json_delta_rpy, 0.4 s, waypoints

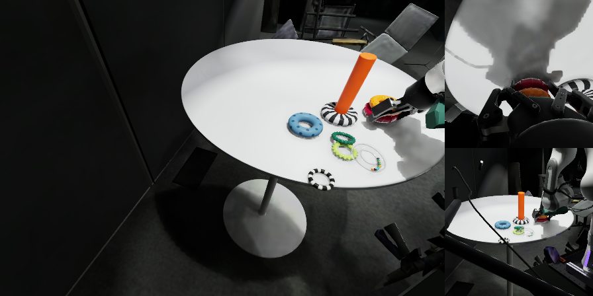R 527 -134 8, 40 -13 -91, 30 95 0, 87. Camera 265 536 423, 62 -29 -73, -42 -91 1

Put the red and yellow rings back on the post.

{"arm": {"position": {"x": 4.1, "y": 6.9, "z": 92.2}, "rotation": {"roll": 0.0, "pitch": 0.2, "yaw": -3.1}, "grip": 0.82}}
